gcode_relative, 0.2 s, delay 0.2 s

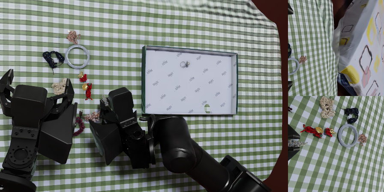R 300 56 56, 50 20 -84, 34 -94 -1, 12. L 367 229 230, 81 -12 -57, -15 -99 -1, 105. Camera 300 204 867, 3 -31 -95, 0 -95 31

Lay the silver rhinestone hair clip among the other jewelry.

T1 G91 G1 X-0.2 Y0.6 Z-6.5 A0.0 B0.0 C0.7 S0.4
